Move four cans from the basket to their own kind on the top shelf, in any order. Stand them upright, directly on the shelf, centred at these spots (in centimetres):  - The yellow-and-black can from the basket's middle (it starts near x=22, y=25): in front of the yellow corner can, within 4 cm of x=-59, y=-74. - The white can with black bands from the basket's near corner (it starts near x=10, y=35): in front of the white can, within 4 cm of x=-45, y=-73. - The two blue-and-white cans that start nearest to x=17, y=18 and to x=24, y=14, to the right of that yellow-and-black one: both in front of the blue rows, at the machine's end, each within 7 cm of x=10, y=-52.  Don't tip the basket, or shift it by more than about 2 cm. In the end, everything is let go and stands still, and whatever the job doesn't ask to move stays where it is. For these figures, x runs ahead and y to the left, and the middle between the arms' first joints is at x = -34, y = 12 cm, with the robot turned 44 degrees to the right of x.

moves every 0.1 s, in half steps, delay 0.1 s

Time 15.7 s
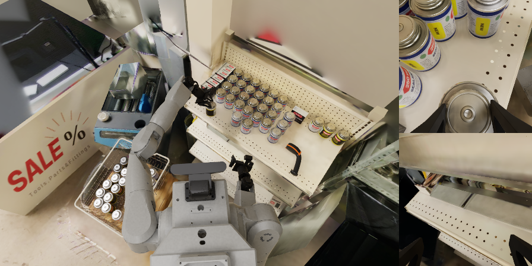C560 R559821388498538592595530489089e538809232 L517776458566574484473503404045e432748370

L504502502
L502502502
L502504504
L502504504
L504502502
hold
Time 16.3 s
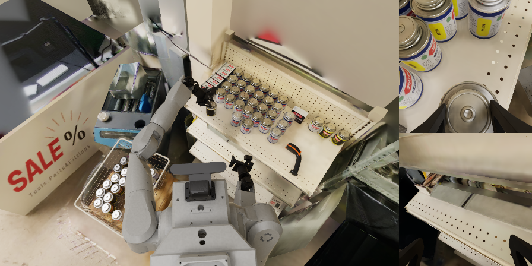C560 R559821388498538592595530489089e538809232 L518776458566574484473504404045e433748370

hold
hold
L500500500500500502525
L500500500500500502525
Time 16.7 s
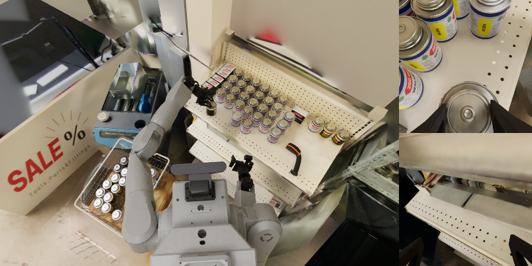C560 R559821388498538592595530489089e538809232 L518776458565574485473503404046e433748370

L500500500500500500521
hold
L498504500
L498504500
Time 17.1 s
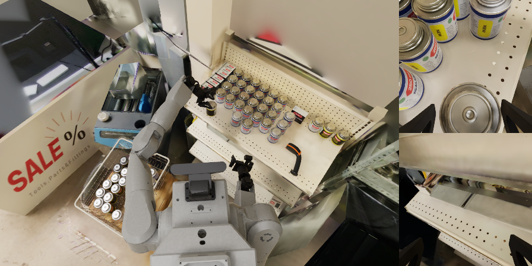C560 R559821388498538592595530489089e538809232 L518776458565574485473504404067e433747371

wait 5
L486474503
L472448507
Re550504492 L449448516
Re567504489 L435454523502500500500
L427482513502504502500
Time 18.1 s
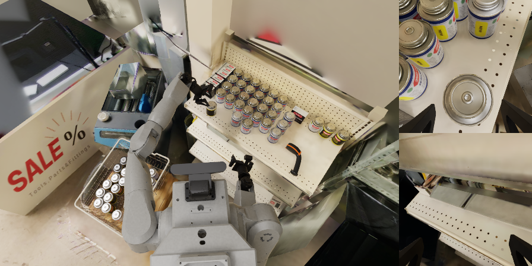C560 R558821389498538592594531489089e540809232 L512769459565574484473503404067e430744371

R506504498 L424504504500508502500
R496502500e548500494 L429520483498510502500e442496489
R492500500e560500493 L435524469498508502500e429504483
L440524457500508502500
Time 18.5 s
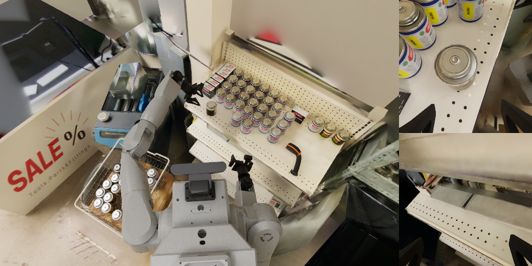C560 R557821389497538592595531491089e547809231 L498771457563575479466502406067e421743369

R510502500 L446524451500508500500
L452532446500510500500
R492500500e542500498 L455538442498510502500e429512469
Re546498498 L455538442498510502500e429504469
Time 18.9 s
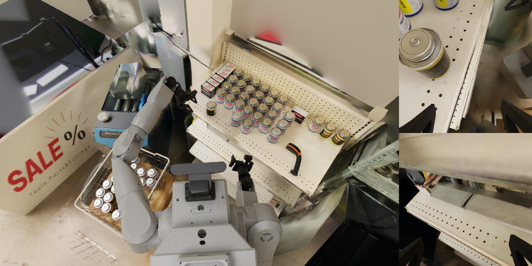C560 R558821389499538592594531489089e552809230 L489776446561575475460501408067e407746364

R504500500 L450530448500508502500
L450522452502508500500
L452526446500508500500
L455534442498510502500
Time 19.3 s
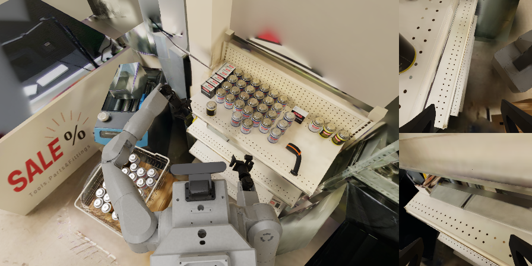C560 R559821389499538592595529489089e556809230 L481780438559576472455502411067e397747358

Re524498499 L455538442498510502500e442494465
Re526498499 L455536444498510500500e442488465
L450528448500508502500
L452516452
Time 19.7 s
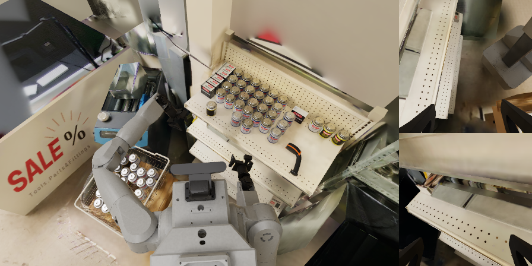C560 R559821389498538592595530490089e559809230 L472788424555576466448500415067e385748350

L454524446500502500500
L455536442
L455540442e446492453
L455536442e446486451
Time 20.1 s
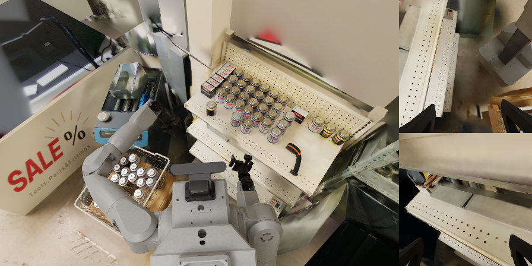C560 R559821389498538592595530489089e559809230 L464794414556576465447500415067e375748342

L453526444
L454518452
L454528446
L455536440
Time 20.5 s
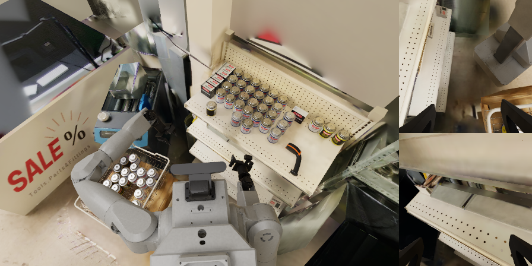C560 R559821389498538592595530489089e560809230 L456798404556576466447501415067e366746332

Re512498499 L453538438
Re512498499 L455534442
L455532444
L455532444
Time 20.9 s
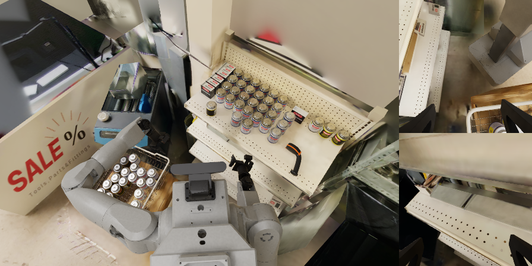C560 R559821389499538592595530489089e561809230 L447804392556576466447501415067e359746321

L455534442
L455534442
L457532440
L455532440
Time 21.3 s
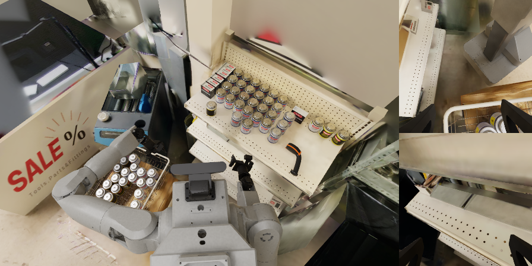C560 R559821389499538592595530489089e561809230 L439811382555576466447500415067e353744311

L455532442
L455532442
L457532442
L457530440
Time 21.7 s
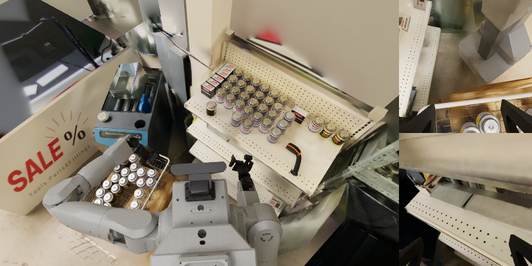C560 R559821389498538592595530489089e561809230 L431817371555576466447501415067e348741301

L457530440
R482478497500496496500 L457530440
R464456494500492494500 L455532442
R454440498502490492500 L457532442
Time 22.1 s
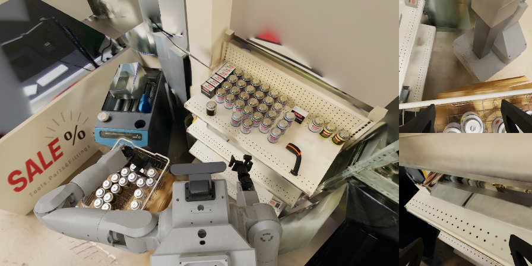C560 R555818388497539592596528491089e561809230 L422822360555576466447501415067e345738291

R460436502502490492500 L457530440
R462438506500490492500 L457528440
R463434514502492492500 L457530440
R463434522504492492500 L457530442
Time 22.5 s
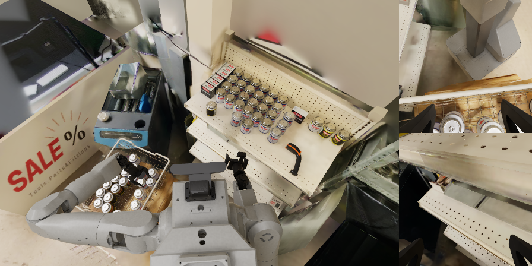C560 R547807388493540591597523498089e562811234 L414828349555576466447501415067e342733283

R463436528502490492500 L457530440
R468438535502490492500 L457530440
R472436543504492490500 L457528442
R474440549504492490500e522522589 L459528442
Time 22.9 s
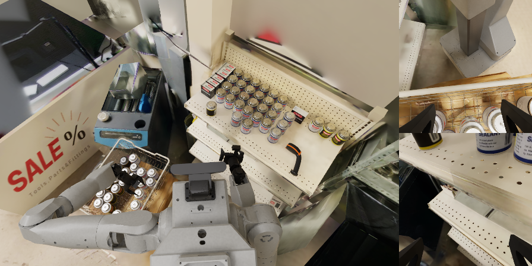C560 R540797394489540591598517504089e563814246 L406834338555576466447501415067e341729276

R476442553504492492500e528520595 L459530442
R481444557502490492500 L457530442
R483448559502492492500 L455530440
R479450559502492492500 L455530442
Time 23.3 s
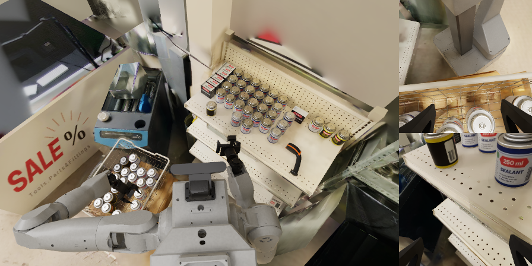C560 R535786404485540591599512511089e568818263 L398840327555576466447501415067e341726270

R477452559502490492500e537500606 L455530442
R481452559502490492500e585486616 L457530442
R489450562505490488500 L459530442
R491452566505492486500 L459532442
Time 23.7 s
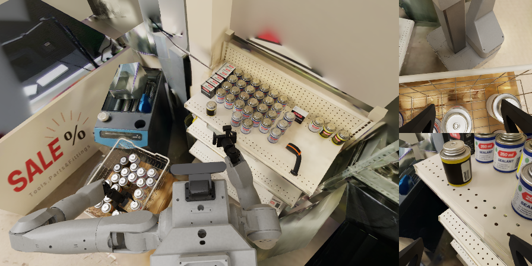C560 R529778414480540589598508518089e576816283 L390847316555576466447501415067e340723266

R487454569503492488500e579460620 L459534444
R479466569502490490500e565458611 L460540446
R486474575502492490500e553456603 L462542448
R500482552502498492500 L480526467
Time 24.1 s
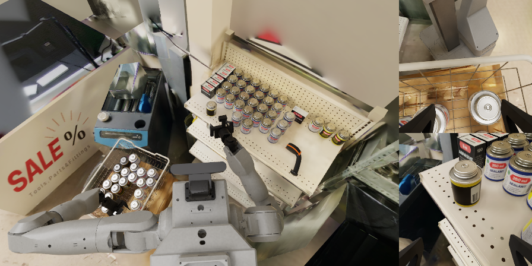C560 R524774426477542588597502525089e587811302 L381854306555576466447501415067e340723265

R498490544 L489530477
R490506542e528474541 L495538488
R486512543e536468546 L491542486
R505494530 L497524484
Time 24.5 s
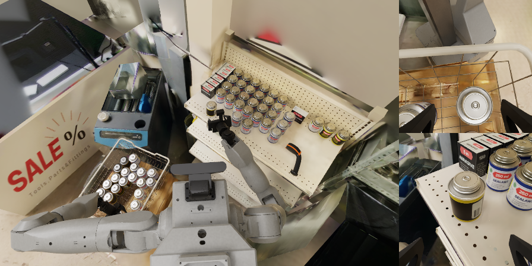C560 R520776433475543587596502527089e592806311 L379861303555576466447500415067e341725266

R515488529 L502520492
R497504522e533474526 L504522500
R491512518e539470526 L504524500
R505504520 L504520498
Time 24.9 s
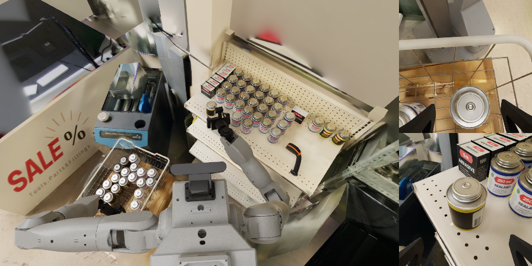C560 R520776437476542587597502526089e596802316 L378864302555576466447500415067e341728267

R517488525 L502516496
R501498518e521478519 L502516496
R495504514e525476519 L502516496
R501502516 L504516496
